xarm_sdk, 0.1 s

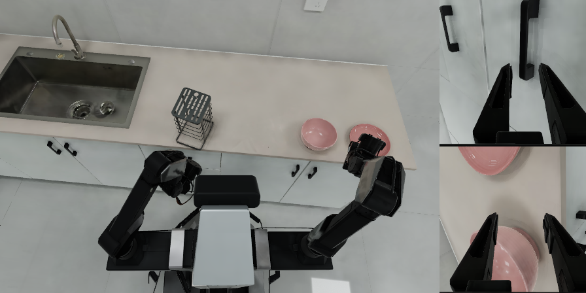R 329 -515 87, 59 -34 -73, -71 23 -67, 41. L 349 174 -91, 73 18 -65, 67 -7 74, 25. Camera -134 22 988, 48 -2 -88, -1 -100 2
right.set_servo_cartesian([328.7, -515.2, 86.5, -137.6, -5.9, -113.5])
right.set_gripper_position(373)
left.set_servo_cartesian([348.8, 174.1, -90.9, 131.6, -9.7, 95.1])
left.set_gripper_position(228)

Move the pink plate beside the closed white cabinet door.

right.set_servo_cartesian([329.0, -540.9, 83.8, -139.0, -3.3, -118.9])
right.set_gripper_position(377)
left.set_servo_cartesian([348.8, 174.0, -90.9, 131.6, -9.6, 95.1])
left.set_gripper_position(239)
